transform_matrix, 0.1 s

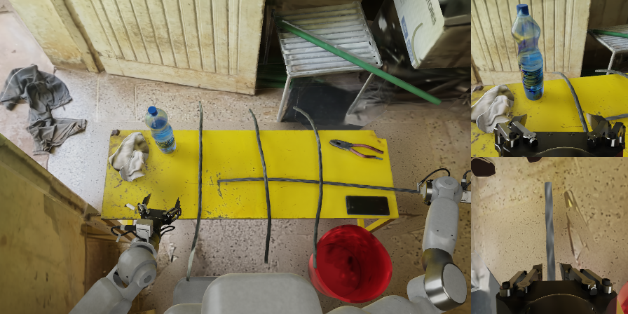R 489 -746 16, 28 -29 -91, -93 13 -33, 25. L 422 211 220, 81 -11 -57, -13 -99 0, 88. Camera 68 9 1407, 38 -2 -92, -1 -100 2
right matrix: -0.214 -0.934 0.284 0.489 -0.948 0.129 -0.291 -0.746 0.235 -0.332 -0.914 0.016; gripper: 0.025
left matrix: 0.569 -0.129 0.812 0.422 -0.074 -0.992 -0.106 0.211 0.819 0.000 -0.574 0.220; gripper: 0.088

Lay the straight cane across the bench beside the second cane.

right matrix: -0.216 -0.934 0.286 0.489 -0.948 0.130 -0.290 -0.746 0.233 -0.334 -0.913 0.019; gripper: 0.026
